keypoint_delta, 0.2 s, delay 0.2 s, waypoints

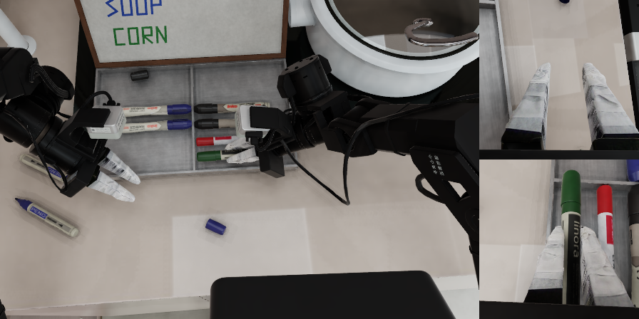R -13 644 250, -82 56 -6, -7 0 100, 15. L -167 597 180, 70 64 -32, -7 -39 -92, 29. Camera 684, 0 94 35, 100 0 0

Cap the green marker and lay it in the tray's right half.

R499519501498499519500498488 L462501514482518495491511506
